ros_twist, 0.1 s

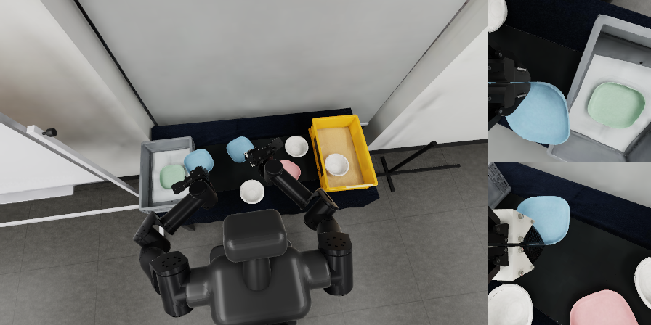R 576 -43 102, 33 17 -93, -83 -42 -37, 2. L 493 195 176, 38 -3 -92, 86 37 34, 2. Camera 45 17 1477, 35 -2 -94, -11 -99 -2

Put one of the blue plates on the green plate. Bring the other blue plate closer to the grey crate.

right_twist: {linear: {x: -0.045, y: 0.079, z: -0.007}, angular: {x: 0.00, y: 0.01, z: 0.32}}
right_gripper: {position: 0.000}
left_twist: {linear: {x: 0.004, y: 0.139, z: 0.014}, angular: {x: 0.03, y: -0.03, z: -0.25}}
left_gripper: {position: 0.000}
